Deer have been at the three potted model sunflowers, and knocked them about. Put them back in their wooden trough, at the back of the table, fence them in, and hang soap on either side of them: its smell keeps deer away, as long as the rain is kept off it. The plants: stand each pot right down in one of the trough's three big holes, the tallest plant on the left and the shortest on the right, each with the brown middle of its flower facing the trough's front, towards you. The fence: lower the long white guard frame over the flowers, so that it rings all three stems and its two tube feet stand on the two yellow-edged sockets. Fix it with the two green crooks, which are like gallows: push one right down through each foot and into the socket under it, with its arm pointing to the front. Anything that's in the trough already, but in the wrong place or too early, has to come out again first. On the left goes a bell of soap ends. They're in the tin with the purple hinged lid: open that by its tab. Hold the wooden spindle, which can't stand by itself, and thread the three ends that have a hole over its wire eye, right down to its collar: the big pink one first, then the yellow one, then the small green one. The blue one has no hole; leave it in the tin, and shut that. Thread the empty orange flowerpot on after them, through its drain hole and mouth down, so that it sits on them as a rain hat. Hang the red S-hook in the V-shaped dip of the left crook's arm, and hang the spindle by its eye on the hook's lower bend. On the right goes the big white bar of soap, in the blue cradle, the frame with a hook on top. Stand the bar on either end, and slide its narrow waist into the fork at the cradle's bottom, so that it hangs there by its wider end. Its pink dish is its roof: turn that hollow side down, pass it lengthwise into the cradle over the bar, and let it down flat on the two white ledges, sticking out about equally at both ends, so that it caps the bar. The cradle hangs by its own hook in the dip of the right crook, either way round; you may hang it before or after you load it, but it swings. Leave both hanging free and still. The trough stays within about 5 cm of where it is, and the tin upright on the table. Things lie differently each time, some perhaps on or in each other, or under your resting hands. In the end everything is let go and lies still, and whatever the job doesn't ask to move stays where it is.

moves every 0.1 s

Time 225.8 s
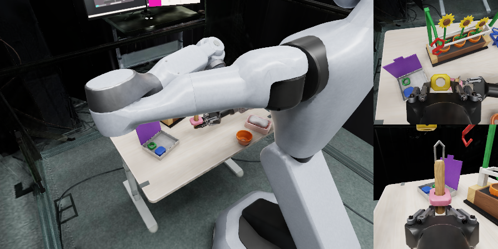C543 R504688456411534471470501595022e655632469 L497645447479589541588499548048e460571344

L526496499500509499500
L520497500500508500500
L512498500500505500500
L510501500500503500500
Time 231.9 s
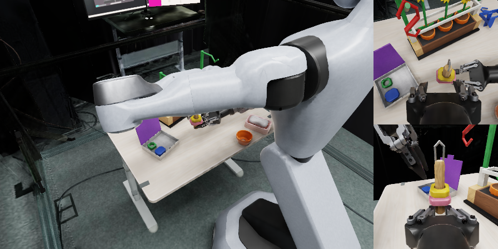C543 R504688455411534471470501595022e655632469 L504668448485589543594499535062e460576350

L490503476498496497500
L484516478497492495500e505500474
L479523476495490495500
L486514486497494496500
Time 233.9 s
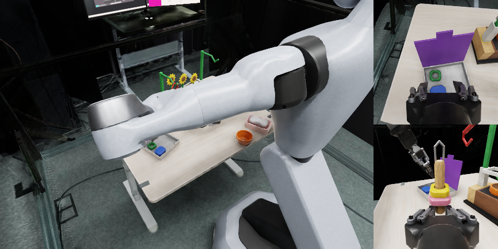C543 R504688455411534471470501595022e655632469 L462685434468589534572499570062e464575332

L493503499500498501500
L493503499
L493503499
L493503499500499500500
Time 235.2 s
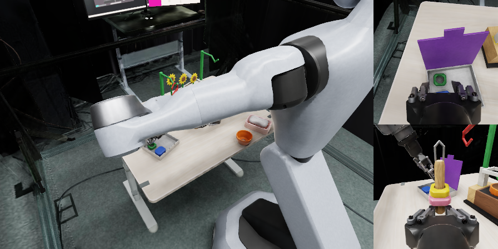C543 R504688455411534471470501595022e655632469 L457691435466588533569500572055e463578336

L497515503500500500491
L497516502
L497513502
L498509502
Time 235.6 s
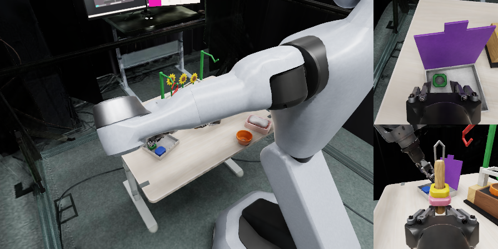C543 R504688455411534471470501595022e655632469 L456697436466588533569500572047e463581339

L498507502
L498507502
L497508502
L497508502
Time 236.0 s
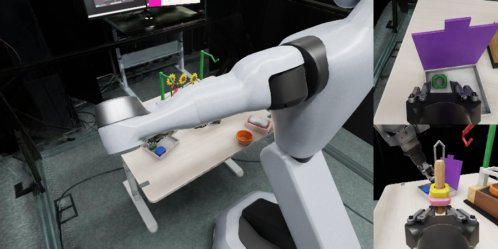C543 R504688455411534471470501595022e655632469 L455700437466588533569500572047e462582341

L498506502
L499504500
hold
hold
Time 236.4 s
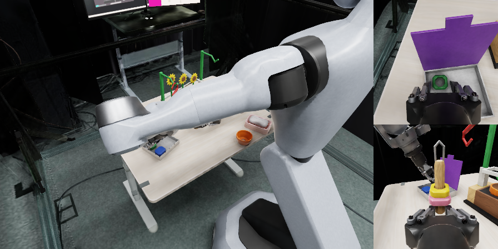C543 R504688455411534471470501595022e655632469 L454701438466588533569500572047e462583341

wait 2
L500500500500500499494
L500500500500500499494
L499500500500500500488
L499499500500500500488
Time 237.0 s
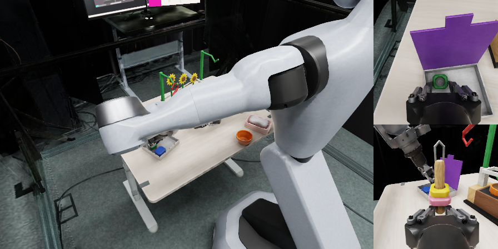C543 R504688455411534471470501595022e655632469 L455701438467588533569500572038e462583341

L499499500500500500488
L499499500500500500488
L499499500500500500494
L499499500500500500494
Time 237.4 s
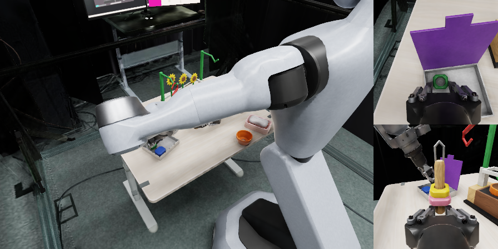C543 R504688455411534471470501595022e655632469 L455701438467588533569500572037e462583341

L499499500500500500494
L499499500501500500504
hold
hold
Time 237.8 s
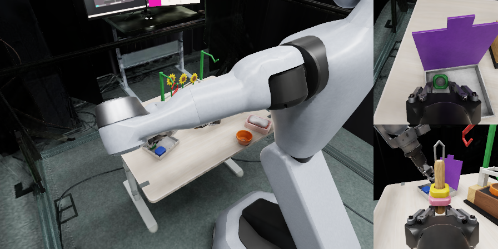C543 R504688455411534471470501595022e655632469 L454701437467588533569499572037e462582341

hold
hold
L501488500
L501475500
L499464503
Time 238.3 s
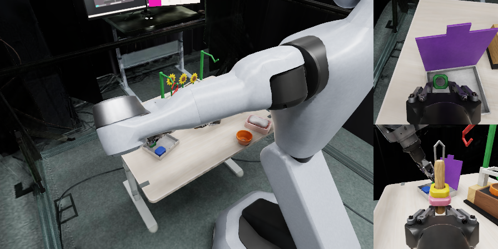C543 R504688455411534471470501595022e655632469 L454695437467588533569499572037e463580338

L500460504
L511457505501503500500
L522455506501506500500
L533456508500508500500
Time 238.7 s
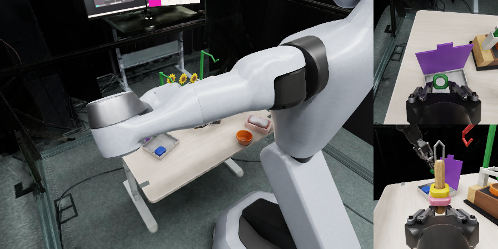C543 R504688455411534471470501595022e655632469 L460679438468589534573500568037e463575333

L538456510500509500500e502497492
L541455511501510500500e502499493
L540456508501510499500
L539456507501510499500
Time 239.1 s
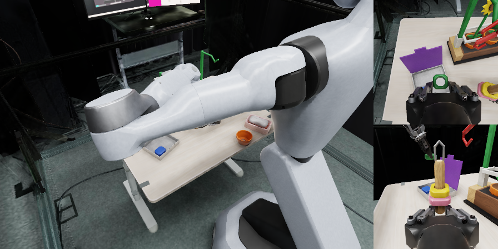C543 R504688455411534471470501595022e655632469 L476661440474589538582499558037e464573331

L536453509501509501500
L539455509501510501500
L543457511501511500500
L540474510501510500500
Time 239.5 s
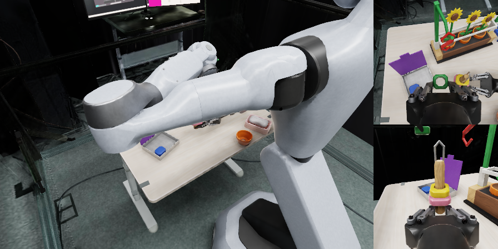C543 R504688455411534471470501595022e655632469 L491647442479589540588499548037e463571334

L533489510501509501500
L527498505500507500500
L523499504500506500500
L514500502500503500500
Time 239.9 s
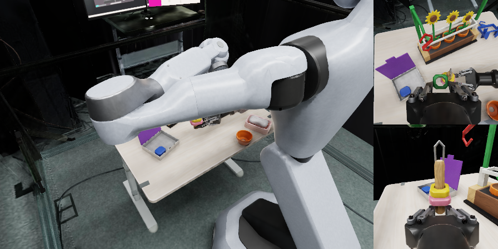C543 R504688455411534471470501595022e655632469 L503644445483589543592499538037e461573341

L511502501500502500500
L510504501500503500500
L511505501499503500500e498494509
L509504500e497492510
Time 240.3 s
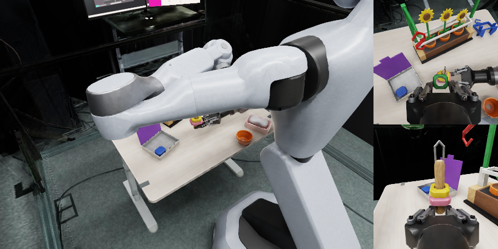C543 R504688455411534471470501595022e655632469 L506645445485589543593499536037e460573344

L508502501500502500500
L508503501
L508503501500502500500
L507503500
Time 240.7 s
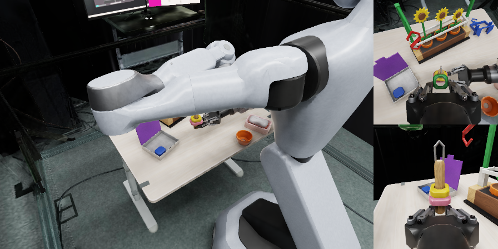C543 R504688455411534471470501595022e655632469 L509646446486589544594499533037e460572347

L504502500e499495505
Le499494503
hold
hold
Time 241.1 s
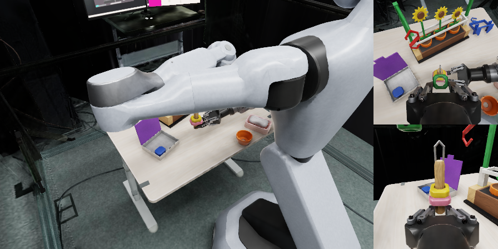C543 R504688455411534471470501595022e655632469 L510646446486589544594499533037e459571348

hold
L497501511
L493503521
L490505526500500499500
L489506528
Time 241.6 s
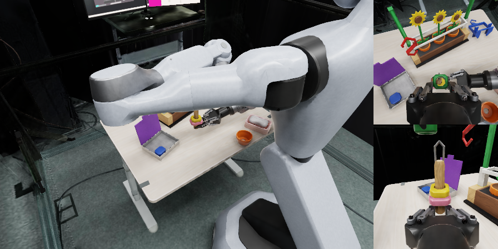C543 R504688455411534471470501595022e655632469 L508648452487589544595498532037e459572353

L492510518
L496513507
L500517499e500500503
L500518499e500499503
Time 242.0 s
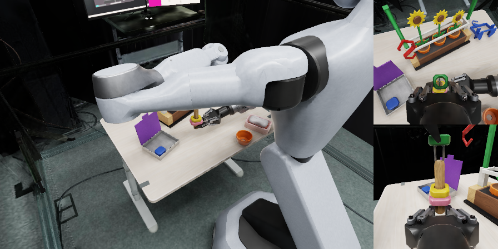C543 R504688455411534471470501595022e655632469 L507653457487589544594497533037e459573356

L499517499
L499518499
L500521499
L500522499
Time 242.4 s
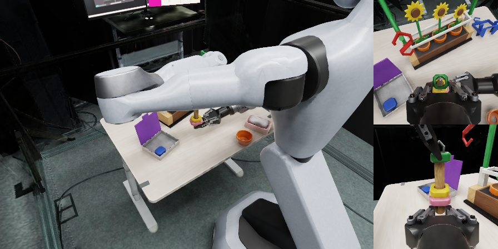C543 R504688455411534471470501595022e655632469 L506660457487589544594498533037e459575357

L501520498
L501518498
L500515498
L500509498
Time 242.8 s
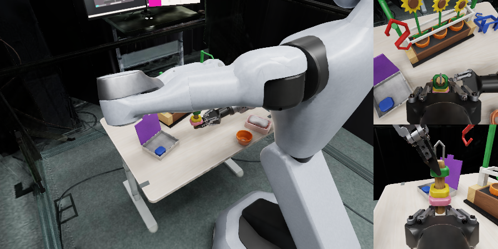C543 R504688455411534471470501595022e655632469 L507666457487589544594498533037e459577358

L500508499
L500508500
L500509499
L500509499
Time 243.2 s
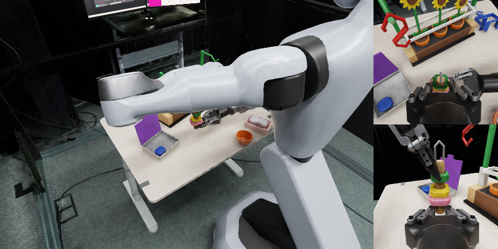C543 R504688455411534471470501595022e655632469 L507669457487589544594498533037e460578358

L500509499
L500508499
L500505499
L500503499
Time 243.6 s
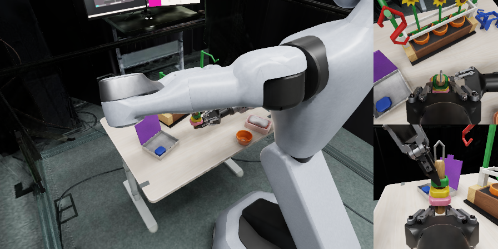C543 R504688455411534471470501595022e655632469 L507671457487589544594498533037e460579359

hold
hold
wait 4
L500500500500500499516
L500500500500500499516
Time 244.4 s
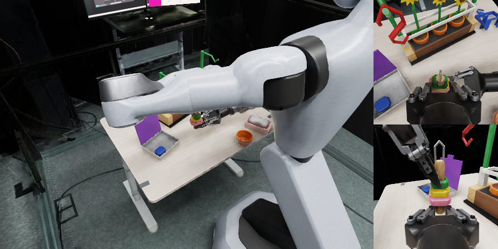C543 R504688455411534471470501595022e655632469 L507671457488589544594497533044e460579359

L499500500500499500512
hold
hold
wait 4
L501490494
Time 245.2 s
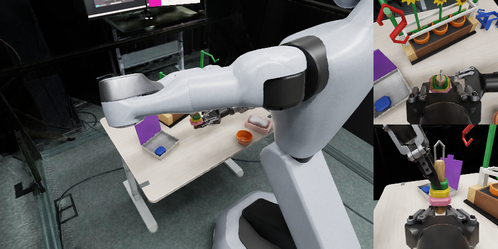C543 R504688455411534471470501595022e655632469 L507671456487589544594497534051e460579357

L502480489500501500500
L499476481501503501500
L495479473501504502500
L495483471501504502500
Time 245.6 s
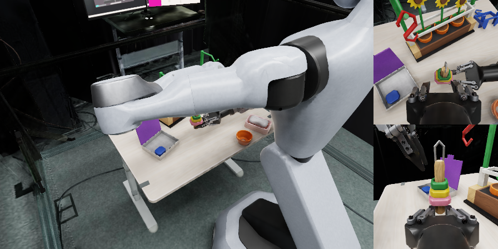C543 R504688455411534471470501595022e655632469 L506664449487589544595498531051e460575349

L492490471501509504500
L488495468502515506500
L492499477501509503500
L490502480500509503500
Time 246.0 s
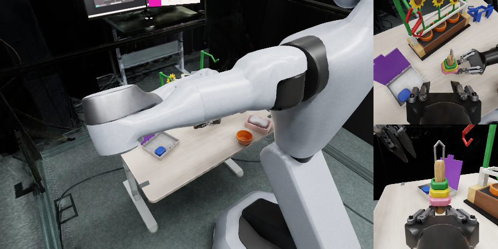C543 R504688455411534471470501595022e655632469 L501661439489586549599504514051e465569328

L484501482501516506500
L473503480501516507500
L470502486501515507500
L464502491501515507500
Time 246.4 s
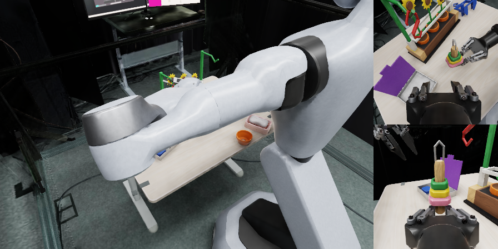C543 R504688455411534471470501595022e655632469 L492661433494584554598514489051e472564313

L462501496501515507500
L472501498501507505500
L473499502501507504500
L470499505502513505500
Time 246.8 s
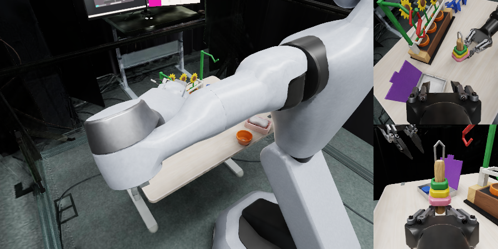C543 R504688455411534471470501595022e655632469 L483661433498583556595520474051e474563309

L466499505502509505500
L468500507501507504500
L467499512501510505500
L463499514501510506500
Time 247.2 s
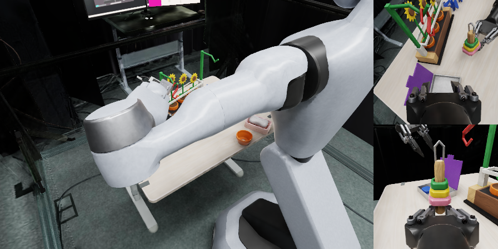C543 R504688455411534471470501595022e655632469 L469661438501581558587528459051e473564311

L463499514501509505500
L467499514501508504500
L471499513501506503500
L478499510501505503500
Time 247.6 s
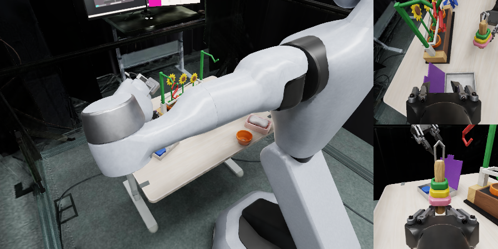C543 R504688455411534471470501595022e655632469 L458661443504580559580533450051e470565316

L484499506501503502500
L488499505501503501500
L489499505500503502500
L489499505500502502500
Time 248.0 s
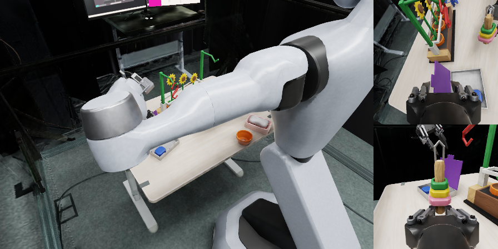C543 R504688455411534471470501595022e655632469 L453661445505580560577535447051e468566319

L491499505500502501500
L492499504500502501500
L492498504501502501500
L492499503500502501500
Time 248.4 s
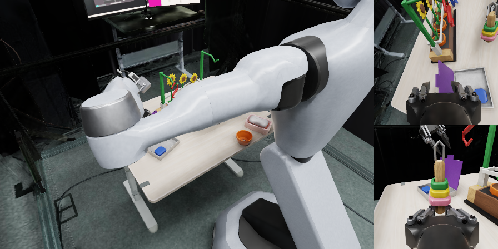C543 R504688455411534471470501595022e655632469 L450661447506580560575536444051e467566321

L493499502
L496498503e500505500
L499499501e501505498
hold
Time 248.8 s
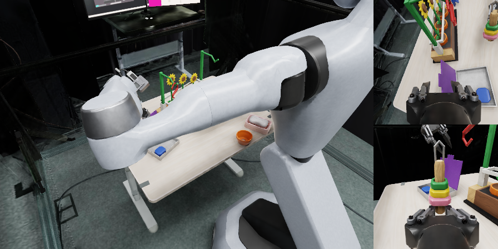C543 R504688455411534471470501595022e655632469 L449661448506580560574536444051e467567321

hold
hold
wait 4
L499500500500501500494
L499500500500501500494
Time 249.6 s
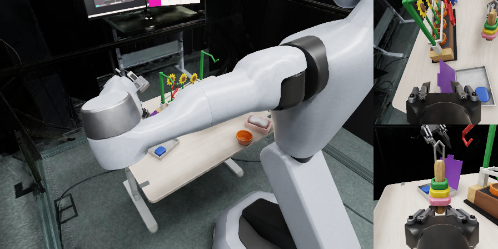C543 R504688455411534471470501595022e655632469 L449661447506580559574536443050e467567321

L499499500501500501488
L500499501501500500488
L500500500500500500488
L500500500500500500488
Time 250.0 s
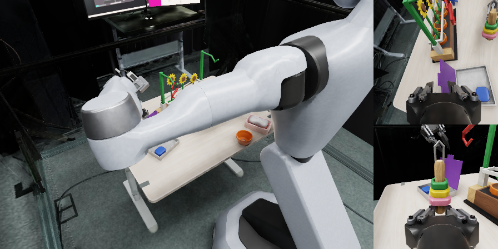C543 R504688455411534471470501595022e655632469 L449661447506580560574537444033e467567321

L500500501500500500489
L500500501500500500493
hold
hold
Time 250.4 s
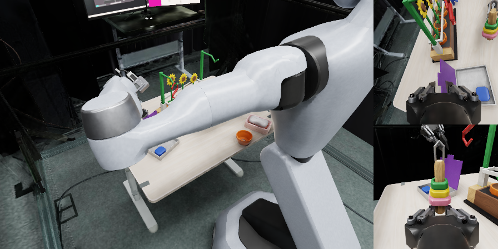C543 R504688455411534471470501595022e655632469 L449661447506580560574537443025e467568322

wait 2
L501509507
L502518513500500501500
L504520511
L502516507
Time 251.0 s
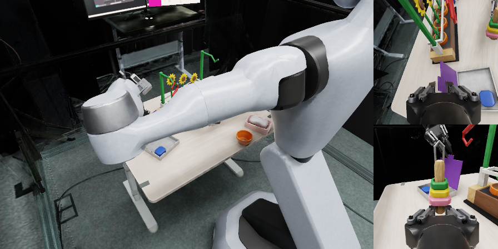C543 R504688455411534471470501595022e655632469 L450666452506580560573538443025e465569326

L500509503
L501506501
L500502498
L500499497
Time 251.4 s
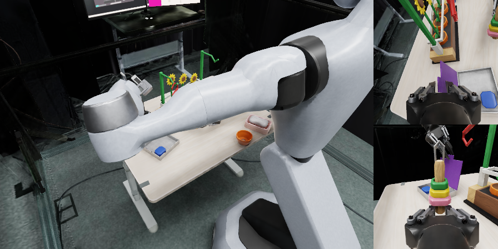C543 R504688455411534471470501595022e655632469 L450668453505580560573537443025e465570327

L500498495
L501497496
L501499499
L502501501500500501500
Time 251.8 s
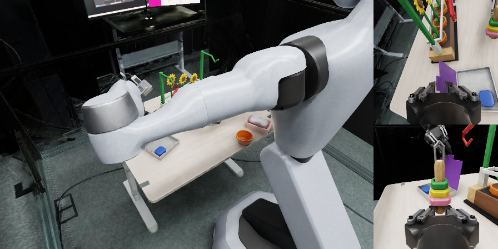C543 R504688455411534471470501595022e655632469 L450667451505580560574537443025e465570326

L502503502
L504505502501501501500
L508504496502501502500
L513501490503500503500
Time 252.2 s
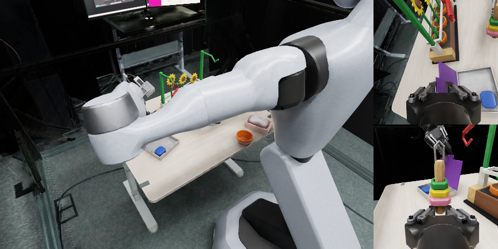C543 R504688455411534471470501595022e655632469 L451668452503579561572540444025e465570326

L522502483505500506500
L530505478506501508500
L528507481503501504500
L527511482503501505500
